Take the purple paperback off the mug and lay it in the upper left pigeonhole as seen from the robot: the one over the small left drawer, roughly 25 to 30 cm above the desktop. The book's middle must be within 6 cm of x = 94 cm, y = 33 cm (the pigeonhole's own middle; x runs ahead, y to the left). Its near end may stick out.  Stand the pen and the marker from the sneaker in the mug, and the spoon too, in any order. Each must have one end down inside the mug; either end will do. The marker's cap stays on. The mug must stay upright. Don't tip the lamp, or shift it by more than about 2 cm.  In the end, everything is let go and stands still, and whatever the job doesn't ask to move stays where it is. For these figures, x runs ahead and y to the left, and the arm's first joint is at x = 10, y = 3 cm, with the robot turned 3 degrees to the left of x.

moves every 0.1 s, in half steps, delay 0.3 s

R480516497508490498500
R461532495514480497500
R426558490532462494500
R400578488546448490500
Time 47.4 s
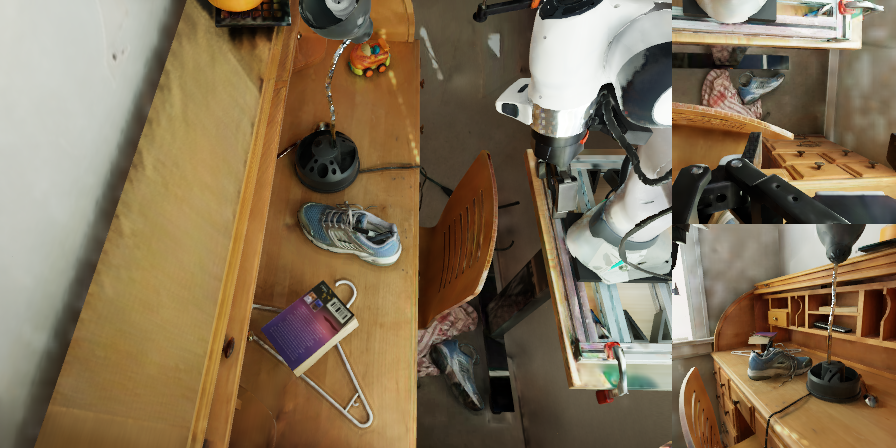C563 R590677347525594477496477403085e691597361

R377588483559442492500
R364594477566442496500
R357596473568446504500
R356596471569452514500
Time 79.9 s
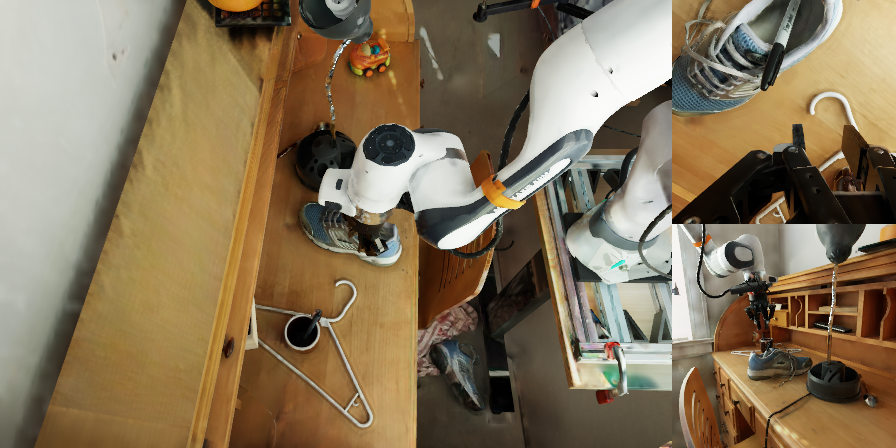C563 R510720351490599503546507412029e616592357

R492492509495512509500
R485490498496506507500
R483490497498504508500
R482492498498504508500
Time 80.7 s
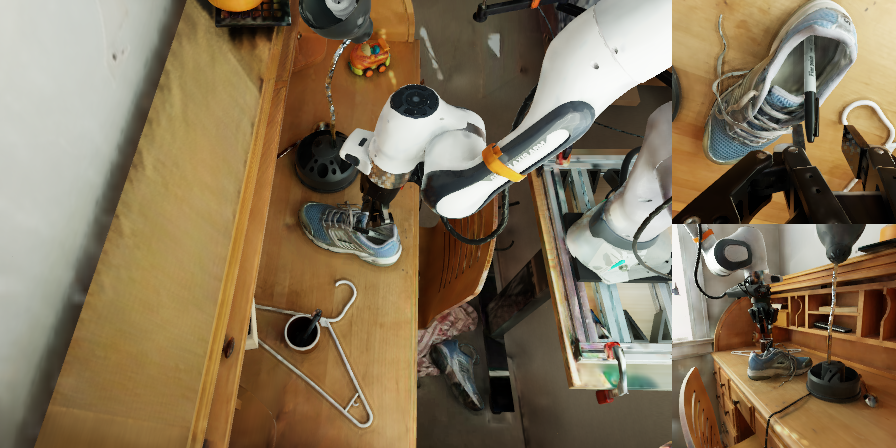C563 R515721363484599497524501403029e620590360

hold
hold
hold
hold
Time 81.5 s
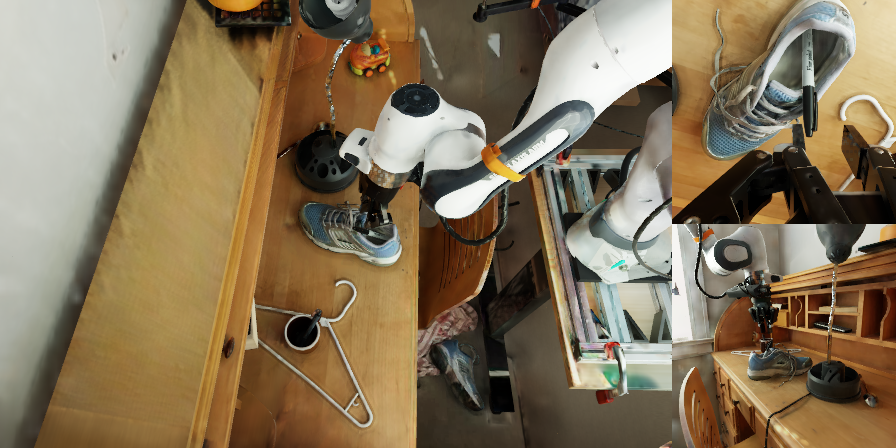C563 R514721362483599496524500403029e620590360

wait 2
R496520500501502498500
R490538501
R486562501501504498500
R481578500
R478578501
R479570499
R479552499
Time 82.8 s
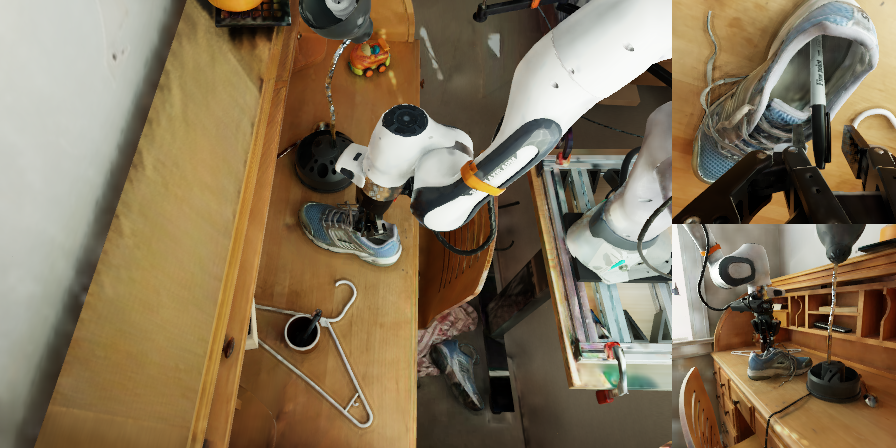C563 R512733363485599496524500403029e611594361

R490506496
R492506498501504503470
R492508498501504503470
R495508497501502503473
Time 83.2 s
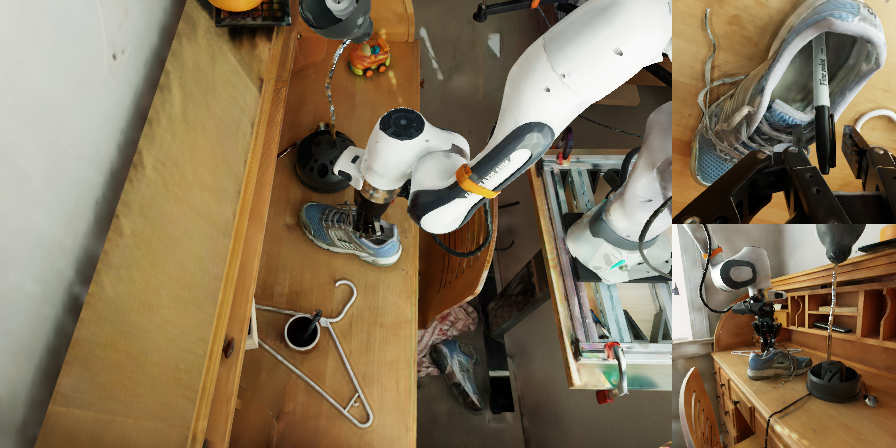C563 R512735363485599496524500403029e609596361

R497508498500502500482
R498506499500500500487
R498506499500500500487
R498506499500500500487
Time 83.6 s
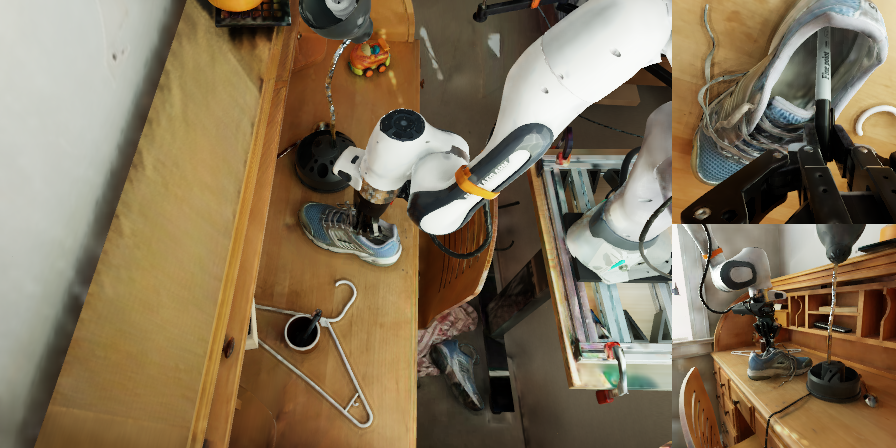C563 R511735363484599496523500403012e609596361

R498506499
R500506500
R500506500
R500506500
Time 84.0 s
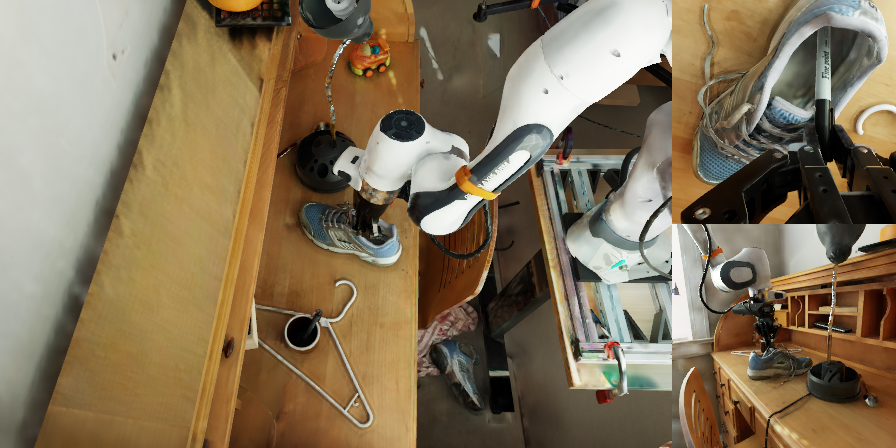C563 R511735363483599497522500402012e608596361

R488486497
R474466493
R457436490
R448412489
R439388488
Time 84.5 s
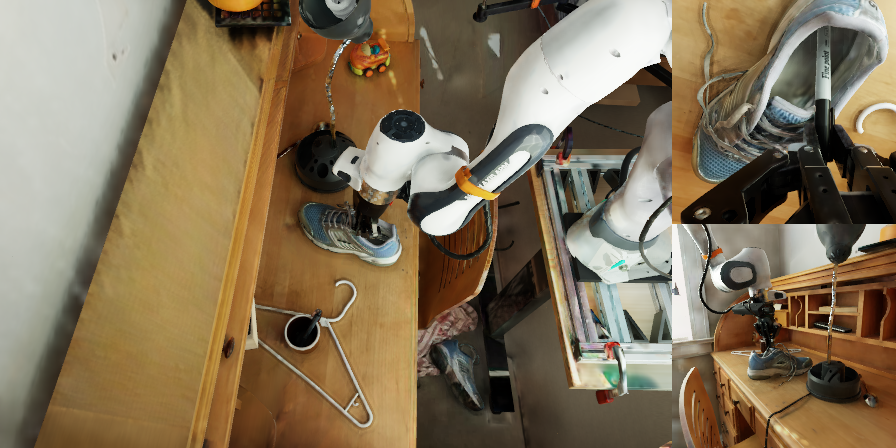C563 R510734362483598497522501402012e608596361

R436368489
R444374484497498501490
R453388478495498504490
R454416448497490512490
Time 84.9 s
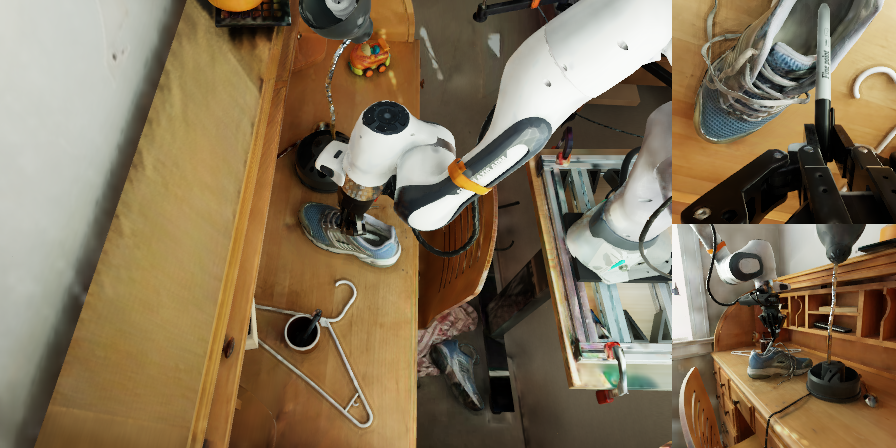C563 R501725360482598496522501402012e609596361

R452438417497484520490
R450460383496476530490
R445472361494470541490
R447488353492466544490
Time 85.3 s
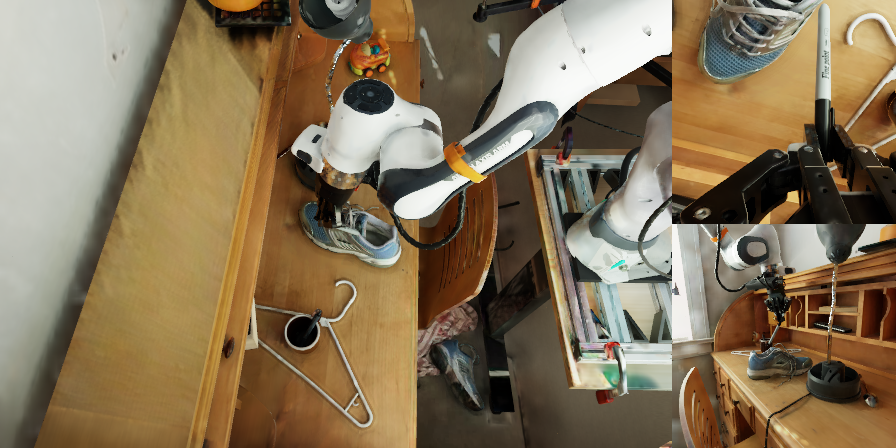C563 R490711355476597495524501403012e610595360

R452500353489464545490
R455506360491466541490
R453508363490470539490e446536485
R456508384493476531490
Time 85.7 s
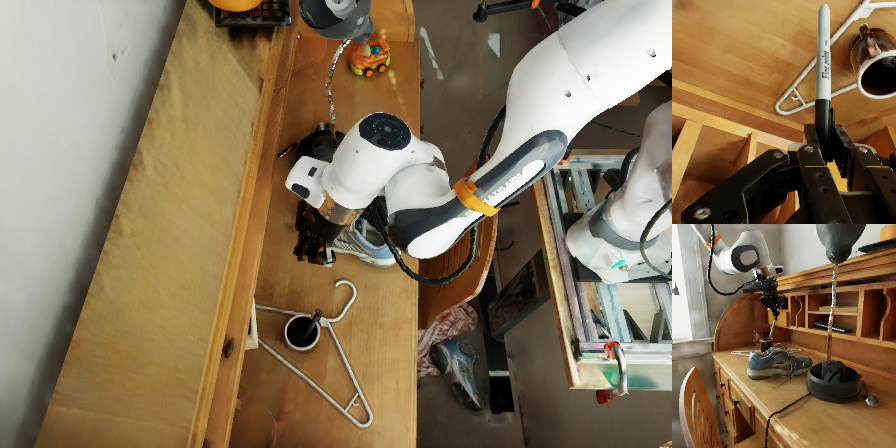C563 R480706333458590487537504407012e608596357

R457504398494482525490
R466500437500488516490
R476494471501492510490
R484492495501496506490
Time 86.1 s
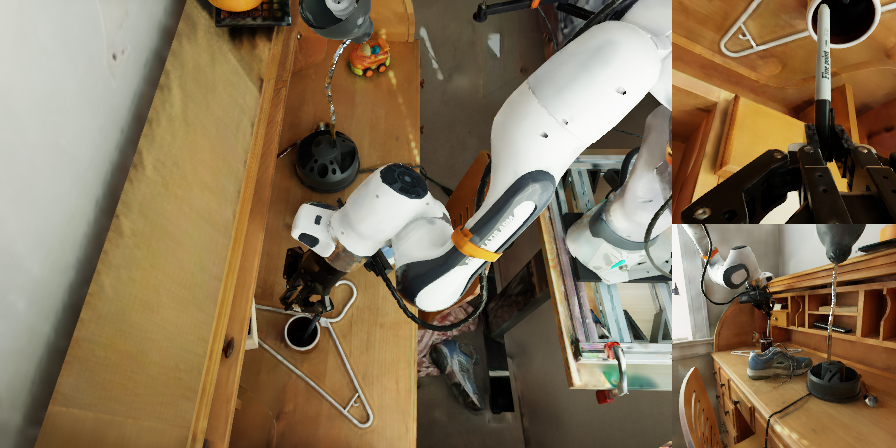C563 R475709311444579475548506413012e601601355

R490488508
R494486510
R496488510
R498490508
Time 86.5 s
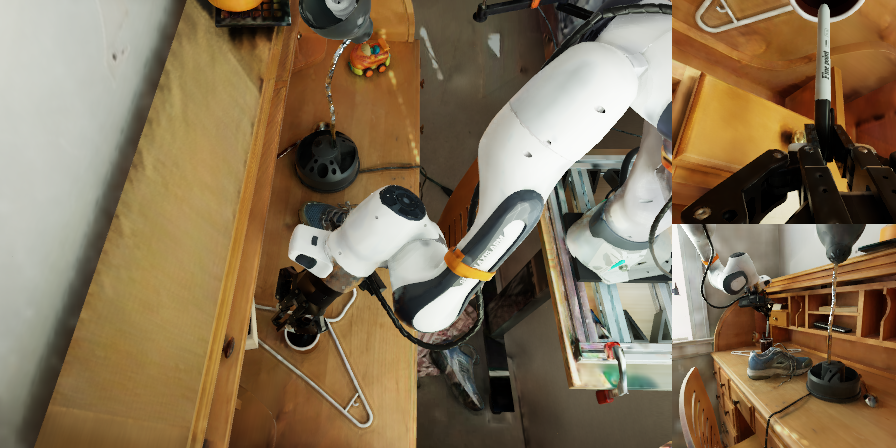C563 R471710304442576472550507414012e596604353

R501492506
R505494503
R506496501
R507496500
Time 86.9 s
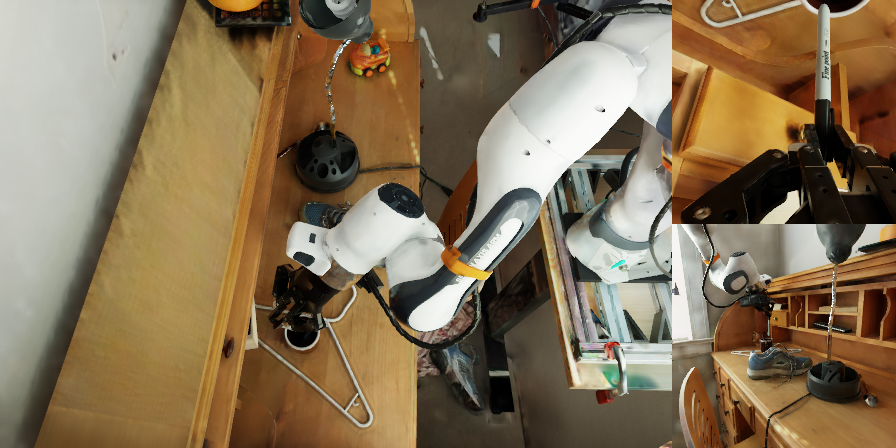C563 R470709305441576472551508414012e596604353

R507498500
R506498501
R506500501
R508502502
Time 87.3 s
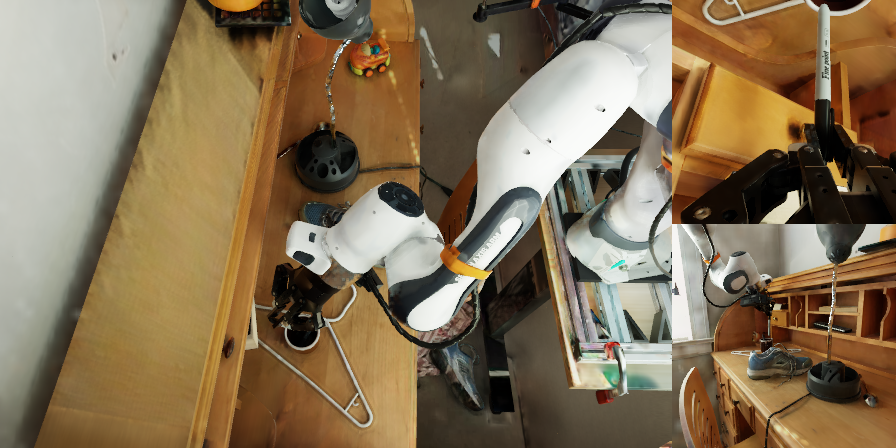C563 R470708305440575472551509414012e596604353

R508502502
R506502501
R504502500
hold
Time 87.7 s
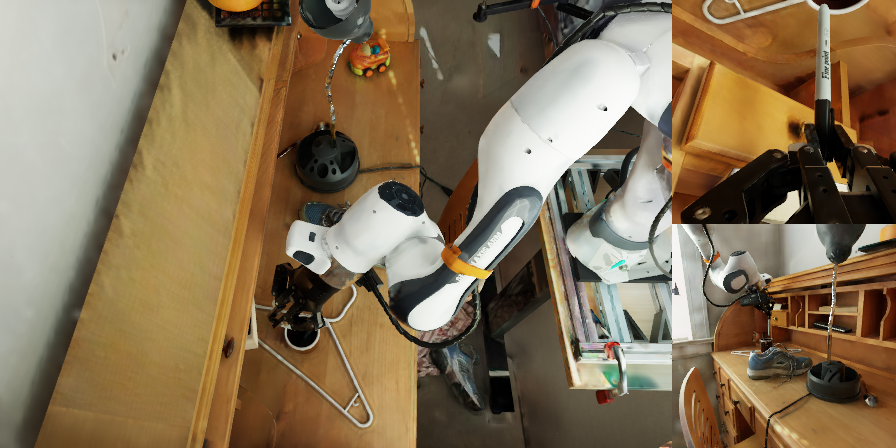C563 R470708305441576472551509414012e597604353

hold
hold
hold
hold
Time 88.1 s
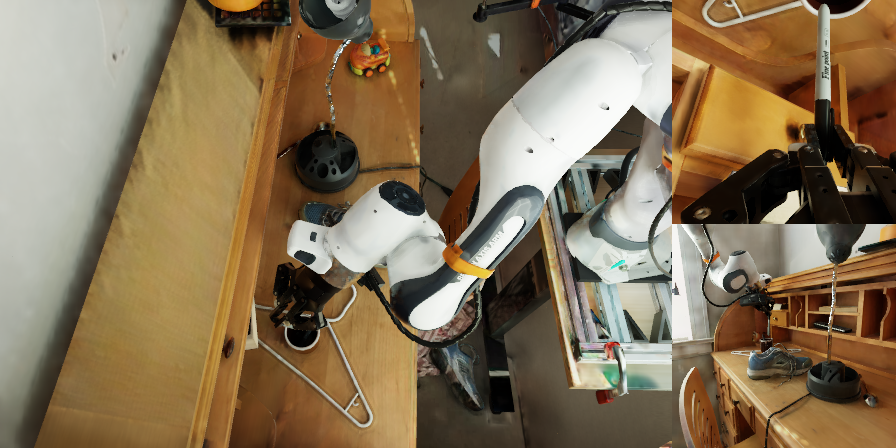C563 R471708305441576472551509415012e597604353

R499512509499506502490
R501524517496510502490
R503550518496510502490
R501572517497508505490
R498590511497506505490
R493598503499504506490
R488588500499502506490
R485574498500500507490
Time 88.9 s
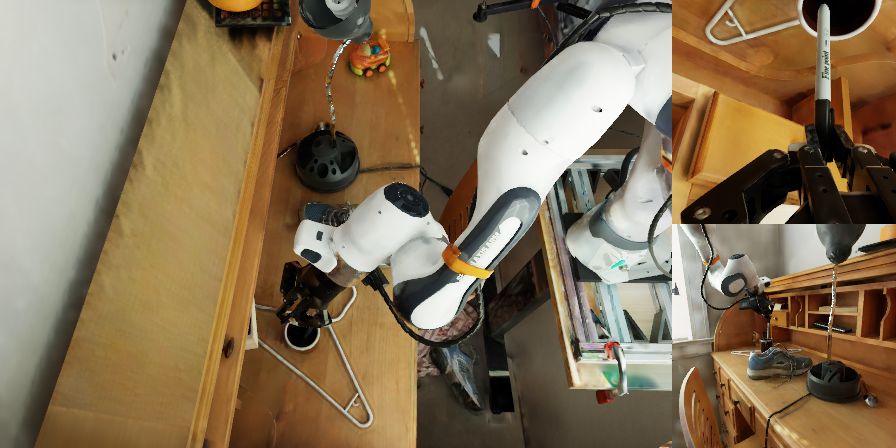C563 R473714308441577474548507413012e596605354

R483556497500498507490
R480546497499498509490
R477528495499498509490
R475518494499498509490
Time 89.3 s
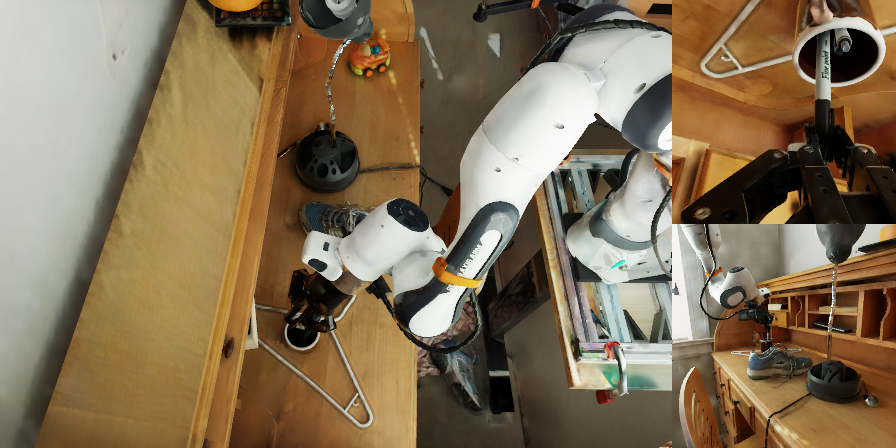C563 R475726309441577475547506412012e590610355

R475510494499498509490
R476504493499498509490
R478504494500498507490
R478506494500498507490
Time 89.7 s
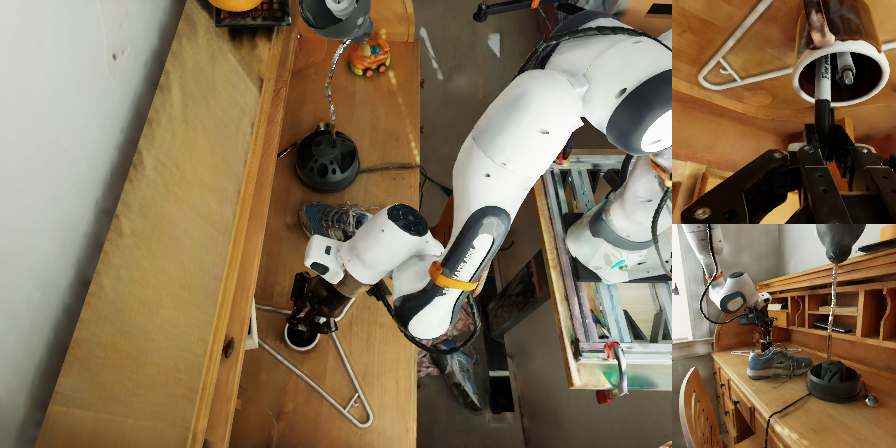C563 R476730309441577475546506412012e587613356

R480508495500498507490
R486508496
R492506498
R496502500
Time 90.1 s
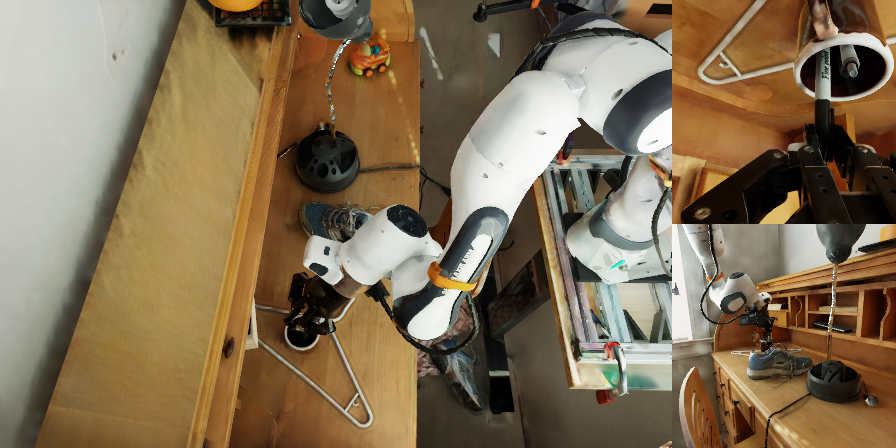C563 R474730309440576474547507412012e586614356

hold
R502494501
R504496500
R504498500
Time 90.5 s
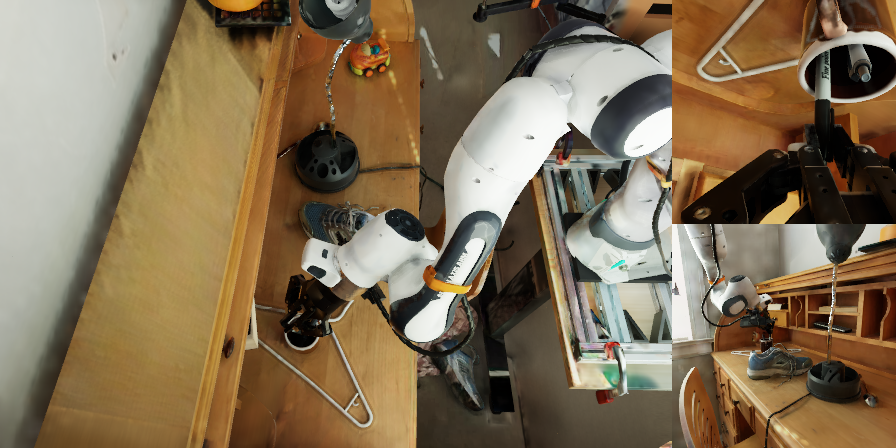C563 R472732308438574474547508412012e585616356

R506498501
R506498501
R506498501
R506498501
R506498501
R506498501
R506498501
R506498501
R503498502
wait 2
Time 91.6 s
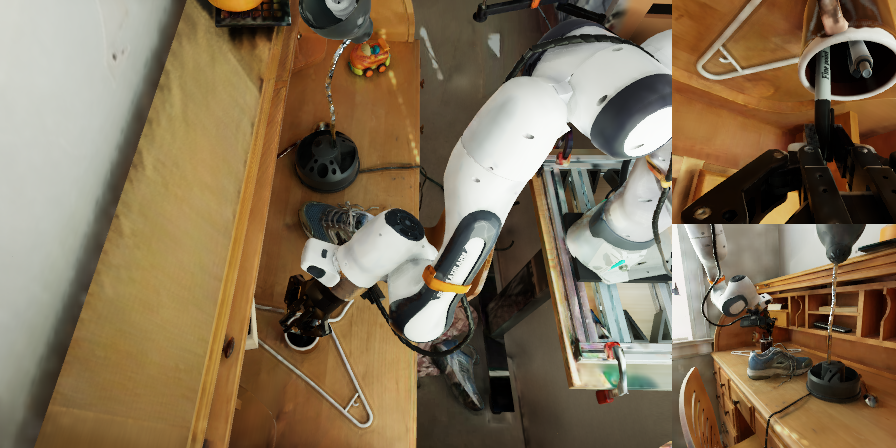C563 R472731308438574474547508412012e585616356

hold
hold
hold
R500502500499500497519
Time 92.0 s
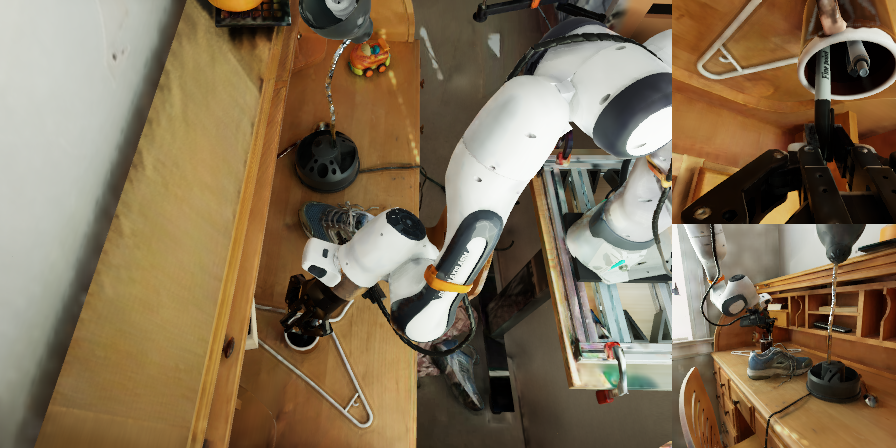C563 R473731308438574474547508412012e585616356

R500502500499500497519
R500502500499500497519
R500500500499500497512
hold
hold
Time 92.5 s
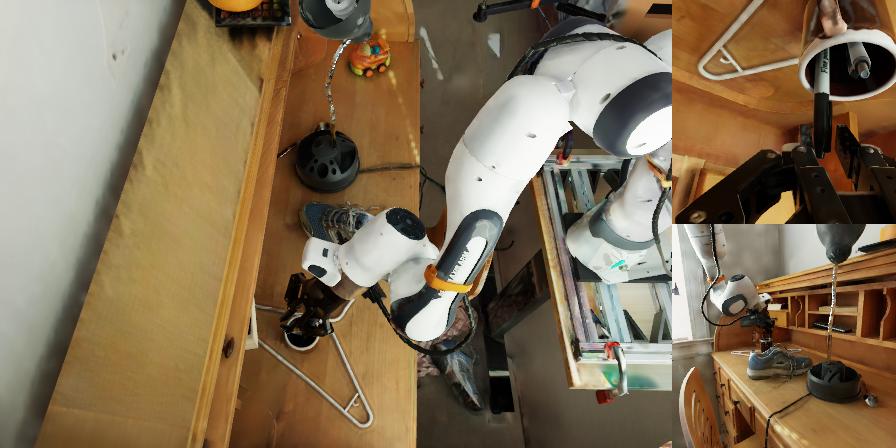C563 R473731309439574474547508412023e585616357

hold
hold
hold
hold
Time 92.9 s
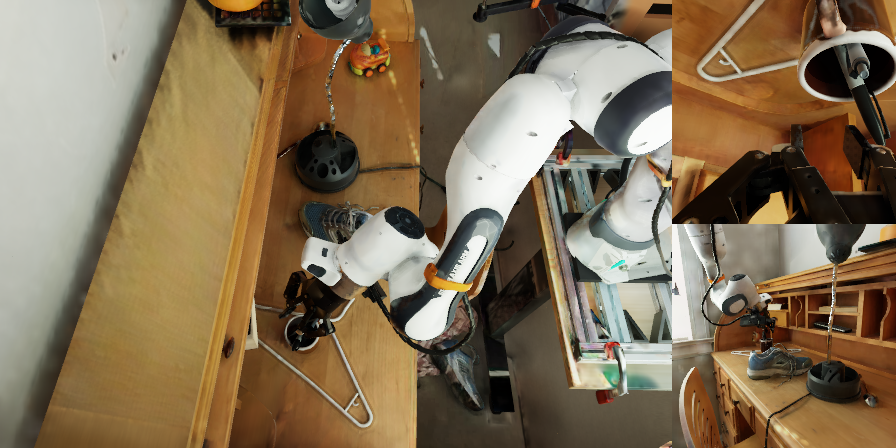C563 R473731309439575474548508412031e585615357

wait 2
R510478504
R523456509
R538430519501500498500
R555412525504500493500
R570414555510498480500
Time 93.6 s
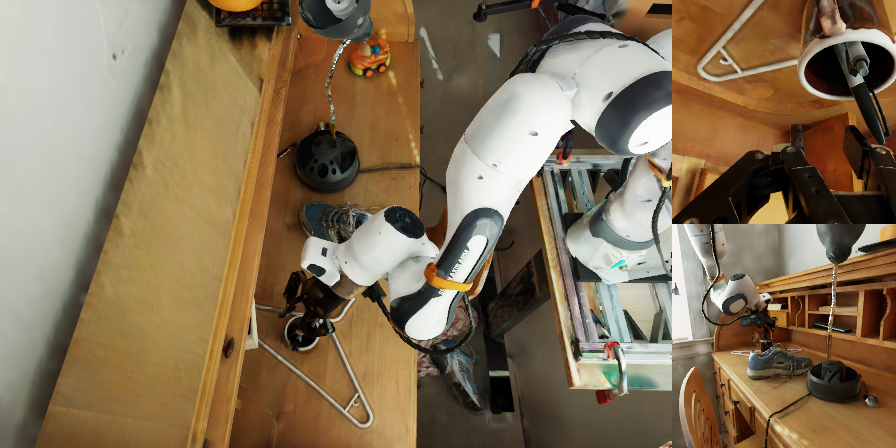C563 R473730309439575474547508412031e586614357

R577424580514496469500
R582440616514498466500
R579456642513500468500
R579476654508500475500
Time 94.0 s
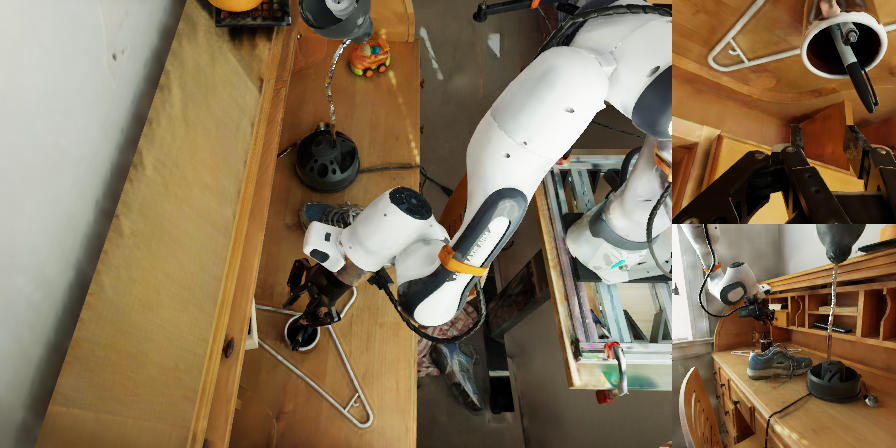C563 R477720312443578474549507413031e594606358

R577490653505496480500
R573502645499496490500
R569506641495496497500
R566510637492496505525
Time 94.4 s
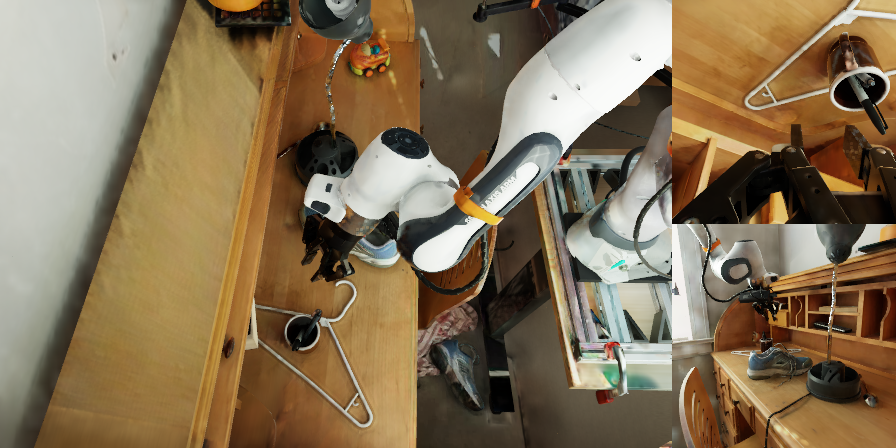C563 R487713333457588479549503413031e608596361

R564510637491496511525
R559512637488496516523
R555514639486496522514
R550518641486494527506
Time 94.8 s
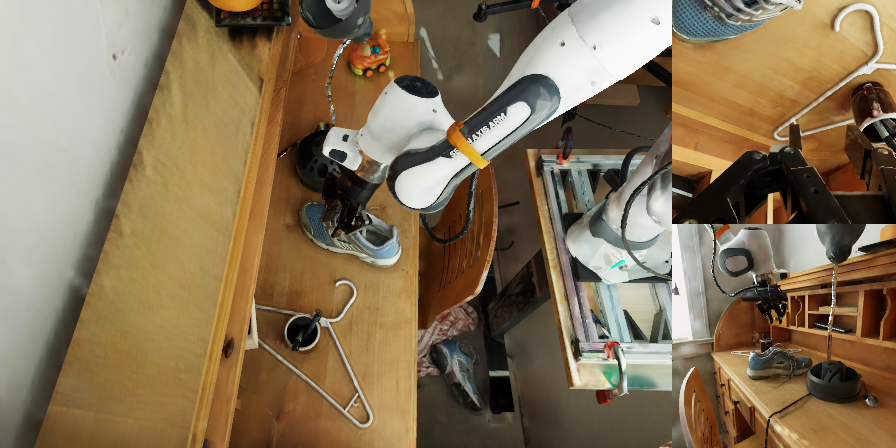C563 R496714356460588475548498413038e615593366

R546524643484494530500
R539530643485494533500
R532536646484494534500
R520546648485494533500
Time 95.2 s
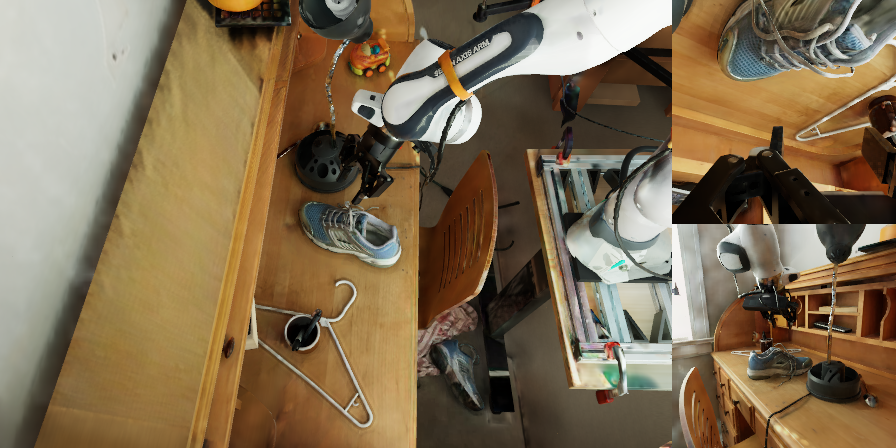C563 R504716378451581467549494413056e619592371

R506554651485492533500
R484562652489490529500
R470568655492488525500
R455576653498484518500
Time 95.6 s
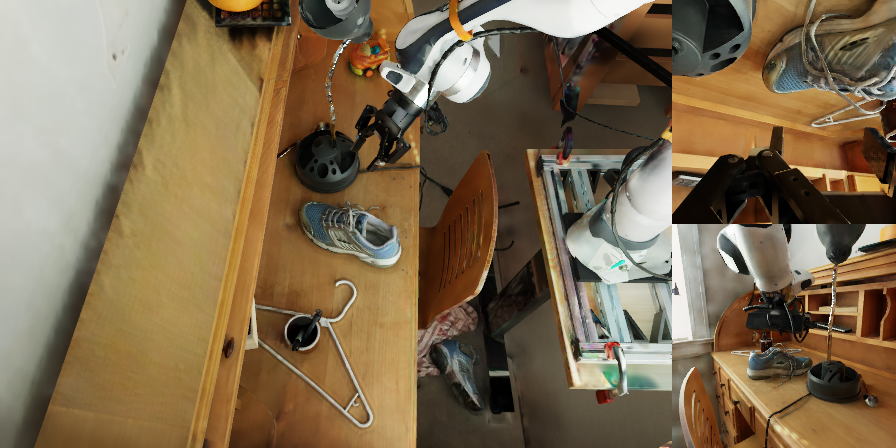C563 R512719399441570459552494415056e621594382

R446582652504482512500
R432586649509482505500
R425588646513480501500
R415590643515482495500
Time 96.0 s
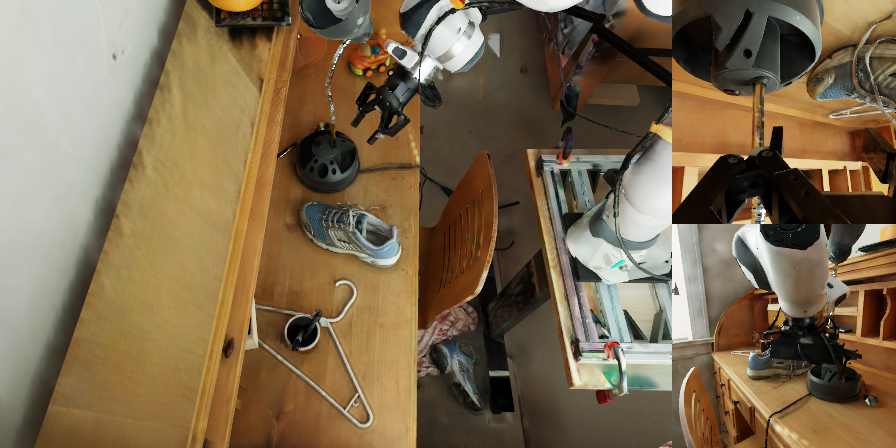C563 R511725421436561453557497418056e618603398

R409592641518484490500
R409590625516486489500
R412586613513488489500
R435570580509492494500
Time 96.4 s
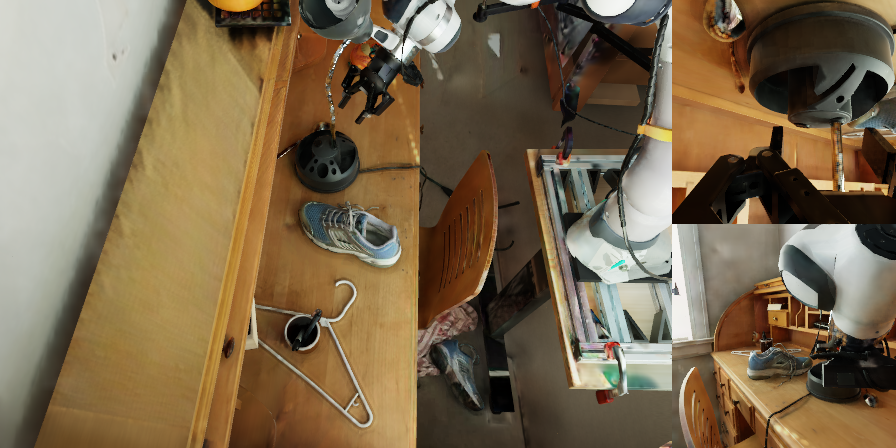C563 R504733442440563451564502423056e611617411

R456556553505496496500
R477544530
R489534519
R493528515
